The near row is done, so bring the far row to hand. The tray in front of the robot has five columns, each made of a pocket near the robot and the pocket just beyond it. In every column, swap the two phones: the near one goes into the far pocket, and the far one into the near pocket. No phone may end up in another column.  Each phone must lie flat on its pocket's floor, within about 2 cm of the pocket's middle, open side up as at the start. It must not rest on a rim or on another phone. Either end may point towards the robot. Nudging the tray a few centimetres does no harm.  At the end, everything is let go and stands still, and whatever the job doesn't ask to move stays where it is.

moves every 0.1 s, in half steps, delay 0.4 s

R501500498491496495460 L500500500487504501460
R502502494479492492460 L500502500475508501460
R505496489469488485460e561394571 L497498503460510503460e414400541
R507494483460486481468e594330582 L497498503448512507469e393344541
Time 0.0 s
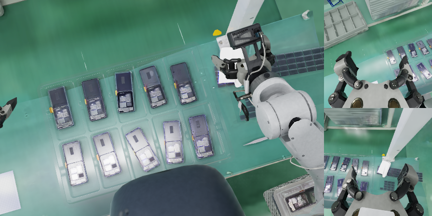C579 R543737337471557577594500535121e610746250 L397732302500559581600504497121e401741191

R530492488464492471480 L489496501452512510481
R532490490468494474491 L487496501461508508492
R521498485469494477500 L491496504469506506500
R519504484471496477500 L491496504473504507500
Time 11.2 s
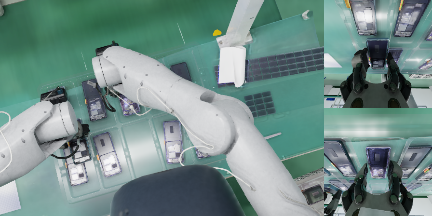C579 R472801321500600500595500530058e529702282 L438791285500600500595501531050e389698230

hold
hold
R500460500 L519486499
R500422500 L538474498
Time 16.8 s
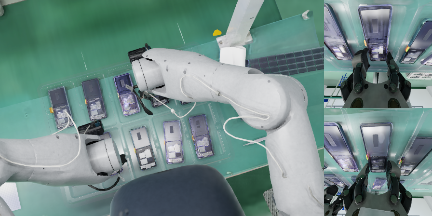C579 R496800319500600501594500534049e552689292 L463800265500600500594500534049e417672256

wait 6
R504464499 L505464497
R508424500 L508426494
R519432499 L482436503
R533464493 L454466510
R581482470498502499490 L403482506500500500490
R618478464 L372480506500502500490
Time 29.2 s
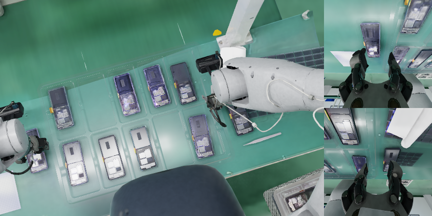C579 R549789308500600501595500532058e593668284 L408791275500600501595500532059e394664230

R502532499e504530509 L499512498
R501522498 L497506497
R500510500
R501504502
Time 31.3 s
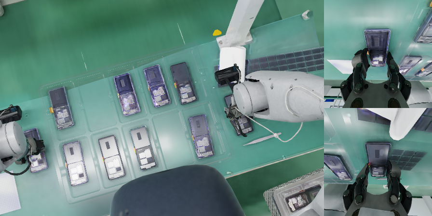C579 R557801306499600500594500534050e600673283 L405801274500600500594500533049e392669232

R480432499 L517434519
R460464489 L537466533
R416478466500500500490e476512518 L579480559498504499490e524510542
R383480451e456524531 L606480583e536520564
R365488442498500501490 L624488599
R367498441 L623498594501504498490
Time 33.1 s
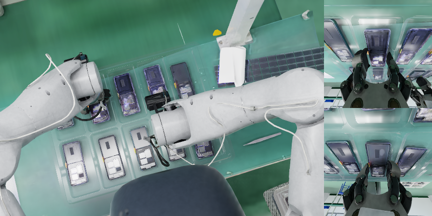C579 R507800285498600499595502530050e568684293 L450799311500600501595500531049e418684259

Re492488498 L501502496
R501498502 L501502496
hold
hold
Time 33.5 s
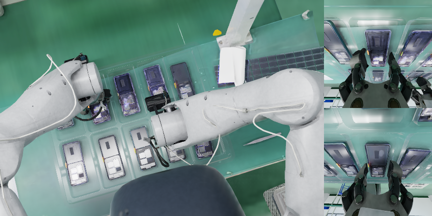C579 R507801285500600500595500530058e564682293 L450800311500600501595500531059e419685259

hold
hold
hold
hold
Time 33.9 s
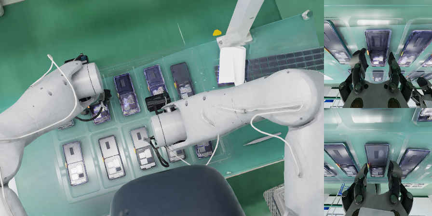C579 R508800285500600501595500530058e564679292 L450800311499600500595500531059e418683259

R502464501 L501462498
R502428501 L501424498
R515438514 L476432504
R532468521499504502500e517446484 L454462502
R573490537500510500500e540454484 L402488487
R607494556502512499500 L362496481
R590510543501514498500 L379512481e437512456
R562520530500510500500 L419524486500496500500e456528471
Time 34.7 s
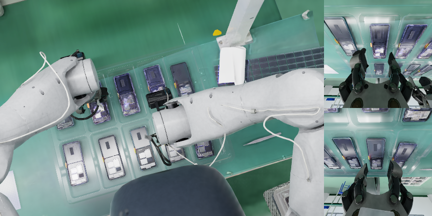C579 R510791286499600499596501529058e569672290 L446790310500600500595500531059e414677255

R528516512 L470518496
R512506503 L489506501
hold
hold
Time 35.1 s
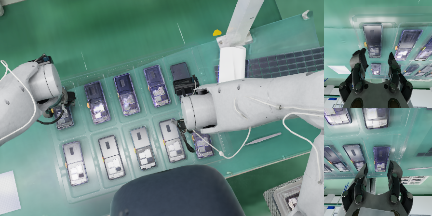C579 R527792295499600501597500523058e577668288 L424792306499600500595501531059e406677249

L499498504
L499498504
hold
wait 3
L487502496499500504500
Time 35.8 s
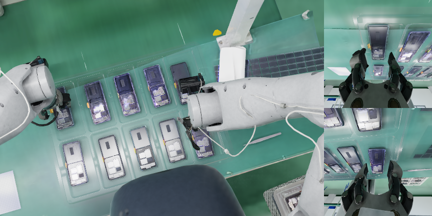C579 R528793295500600500597500522058e578668288 L423793306500600500595500531059e404679248

L473502493497502510500
L454510485496500515500
L447516483495500517500
L452520485494500515500
L462520486495500511500
L472516488498500506500e493514496
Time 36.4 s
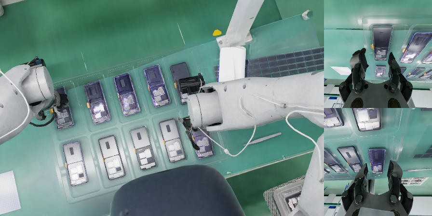C579 R528793295500600500597500522058e578668288 L418794305494600499595506531059e404679249

L474512489
L487512494
L500512500
L508510502
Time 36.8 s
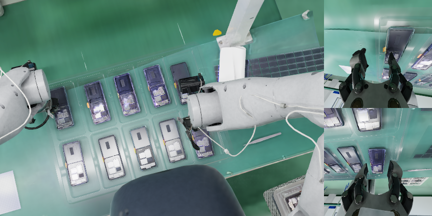C579 R528793295500600500597500522058e578668288 L410797302487599496594514530059e404680249

L513504504
L519500505
L519498505
L513476504
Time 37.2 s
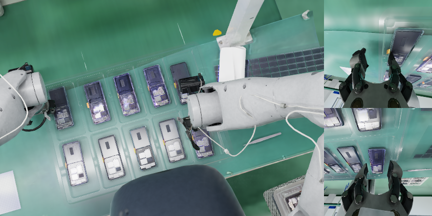C579 R528793295500600500597500522058e578668288 L409799302487599496594514531059e403681248

L508454500
L534458513502500492500
L561476521504500485500
L573494520505502481500e492520498
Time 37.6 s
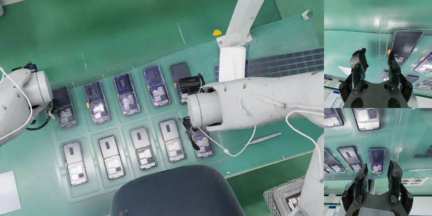C579 R528793295500600500597500522058e578668288 L412798303487599496594514531059e404681249

L569506519505502483500e492528498
L540508507501500488500
L512502501
hold
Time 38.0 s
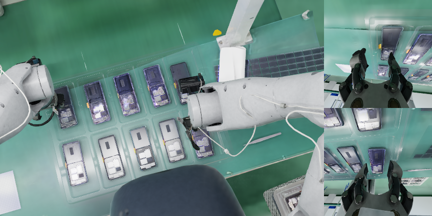C579 R528793295500600500597500522058e578668288 L421792307495600499595505531059e404679248

hold
hold
hold
R500518500 L501518498
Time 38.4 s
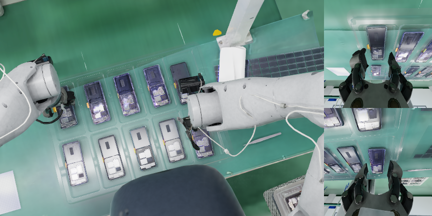C579 R528793295500600500597500522058e578669289 L426793308500600500595500530059e403683248

R498534501 L501536498500498500500
R500536500 L501538498
R502528499 L502528499
R502520499 L504518501
R502518499 L504516501
R502512501501500498478 L503510503500500500477
R502506501501500498478 L501504502500500500477
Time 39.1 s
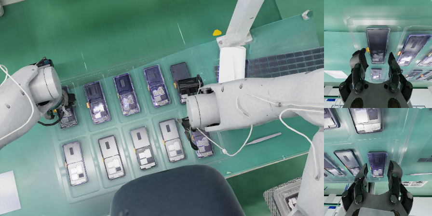C579 R528798296499600500598501522058e577673290 L426799307500600500595500532059e404685249

R502502501501500498486 L501500502500500500486
R504502501500500500486 L502500501502500501487
R504502501500500500486 L502500501502500501487
Re492494500
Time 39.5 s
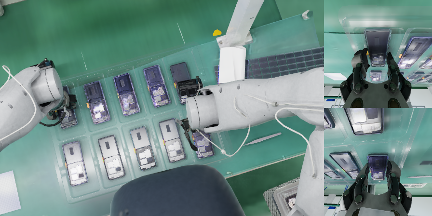C579 R528800295500600500597500522050e576674291 L426801307500600500595500532050e404687250

Re490494499
hold
hold
hold
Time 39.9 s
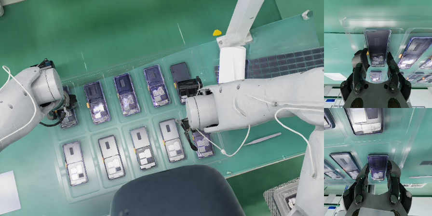C579 R527800295499600500598501522050e575674291 L426801307500600500595500532050e404687250

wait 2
R505462505 L503462497
R506424510 L504422493
R514434516 L488430484
R524464517502498501490 L472460474
R560482531500496500490 L445482429
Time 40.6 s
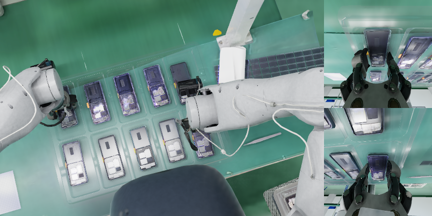C579 R528799295500600499597500522050e576671290 L427799306500600500595500532050e403685248

R586482551500494500490 L431484396
R601494561501494498490 L423498379498500501490e426498386
R599504563502494499490e562508484 L427510380e433512380
R577518546e551522495 L450524410
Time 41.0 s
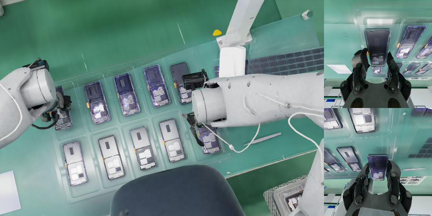C579 R534789299499600500597501525050e581664286 L422788300500600501595500531050e396679239

R550528528499500502490 L468534437
R525542509 L483542470
R510548503 L492552483
R501542496 L495544495
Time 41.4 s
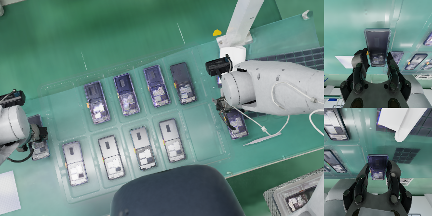C579 R552790311500600501595499530050e589664284 L408790278499600500595500531050e385678222

R497530497 L499534498
R496516499500500500514 L498518499500502500514
R498508499500500500508e506512502 L499510498498502499509
R498502501500500500506e508508500 L496504499500500500506
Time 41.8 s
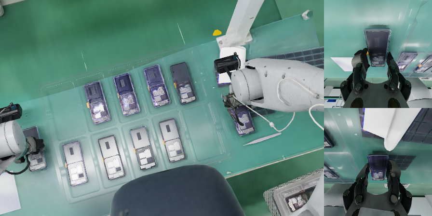C579 R556799312500600500595500530050e591669286 L406798275500600500595500531050e384681220

L497502497e497508495
hold
hold
hold
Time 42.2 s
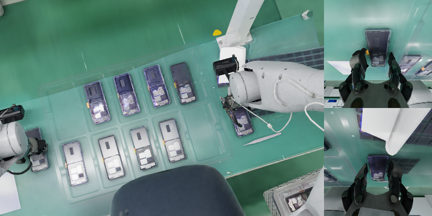C579 R555801312500600500595499531058e591672287 L406801275500600500595500530059e384683221

hold
R500460500 L500460500
R500420500 L500420500
R475430514 L516432502
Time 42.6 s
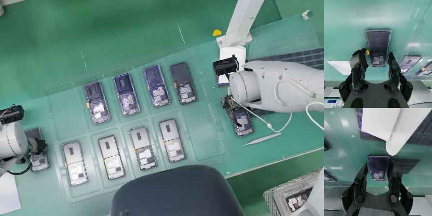C579 R555801312500600500595500530058e592671286 L406801275500600500595500531059e384682219

R454462525e489492501 L532466496
R408480541e454518525 L570484480500504500500
R371484554499502502500 L598484475
R351498560 L616494472501506498500e504520522
R351512560 L614508469501506498500e509530536
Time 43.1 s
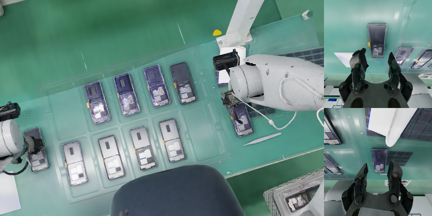C579 R551789314501600500595499530058e589667285 L409790273500600500595500531059e383679216

R387530541e411564523 L588522474
R422538526e440562515 L562530480
R465528507 L527520491
R485510500 L512506495
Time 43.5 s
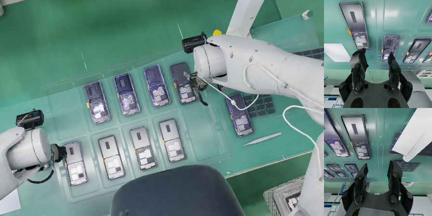C579 R525788326500600500596500528058e575673290 L429789268499600501595501530059e384681219

hold
hold
hold
hold
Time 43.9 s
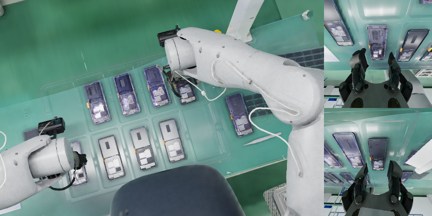C579 R515793329500600500596500529058e565681293 L437793265500600500596500528059e385685224

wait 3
R488500492497500512500 L483502495498498506500
R473502484493498525500 L465504490495494509500
R462506481490498537500 L452512485494496513500
R455510481487500540500 L442518484496498515500
R462514486489502534500 L450520484494498513500
R472518490491502526500 L458518486495498511500e508484515
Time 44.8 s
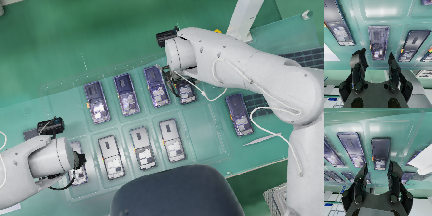C579 R512793328491600498595509530058e568682293 L434793264497600499596503529059e385685224

R477514494494502513500 L467514491498500508500e507480512
R481512495e499524502 L471510492
R487510496e500518500 L484510498
R497512497 L494510500
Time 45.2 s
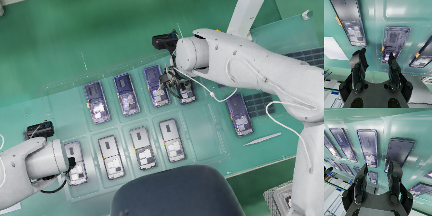C579 R503795324467594490589534529058e574687293 L425797262488599496594513530059e385684223

R508510500 L506506502e511490520
R512508501 L513502504e515486527
R516506502 L511500507
R520506503 L511500505
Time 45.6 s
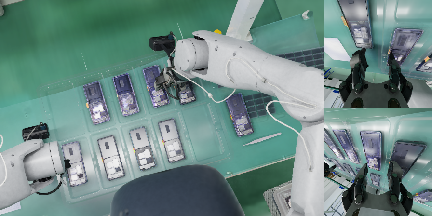C579 R501797324466594489589535528058e574691294 L422799261486599496594515530059e386682225

R518482503 L505476504
R514460502 L503454503e505454495
R536466514508500479500 L530460512503498490500e508462502
R564486524516500459500 L558476522507500483500
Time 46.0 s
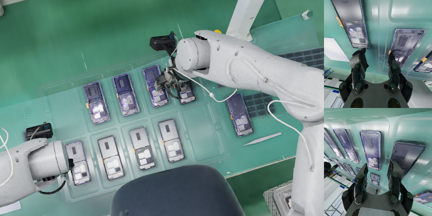C579 R501796324465593489589537528057e575690294 L424799261486599496594514530059e388680228

R568502523517498453500e469476500 L566494522507500483500
R561506521514496456500e465488501 L564506522505502483500
R531504508507498475500 L537506510503502490500e510502517
R507500504502500492500 L507502504e508494510
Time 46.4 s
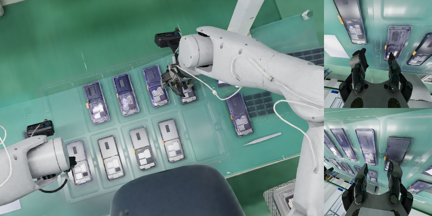C579 R510792327481598494594520528057e575686293 L431792264492600497595508531059e389676229

hold
hold
hold
hold
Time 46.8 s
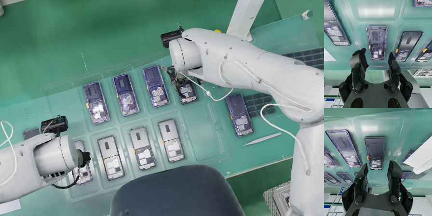C579 R518793329500600500595500530057e570683293 L439793266500600500595500530059e390677231

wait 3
R491504510500502500500 L502518501
R482506522500504500500 L502534499
R486520515 L501536496
R493530504 L500528500e515502523
R499532498 L499520502e516494523
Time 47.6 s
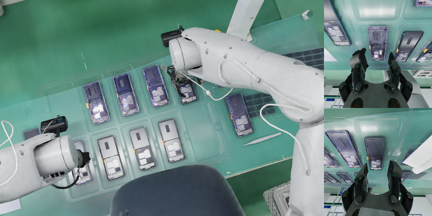C579 R518793330500600500596500529057e569684293 L439794266499600501595500530059e390678232

R498528499 L494516500
R498522499 L498508501500500500477
R501518498 L498504499498500499477
R500512500502500501478 L498502499498500499486e511488511
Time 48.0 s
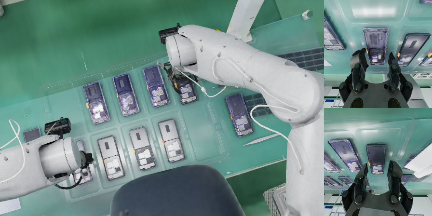C579 R516797332500600500596500528057e566687294 L439800266500600500595500530059e392679235

R502506501502500501478 L496502499499500502487e513486514
R502504499500500500486 L496502499499500502487
R502502499500500500487 L496502499500500500487
R501502498500500500487 L496502499
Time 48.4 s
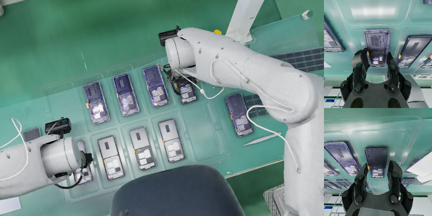C579 R515800332500600500596500528050e565690294 L439800266500600500595500530049e393679237

L496502499
hold
hold
hold
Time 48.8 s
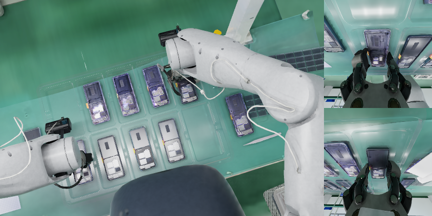C579 R516800332500600501596500528050e566689294 L439800266500600500595500530049e394677238

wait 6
R501464504 L499462496
R504424509 L500424492
R507428491 L499430525
R510454463 L490460553
R524474411 L472476596
R535472387499496502490e591476486 L463478627
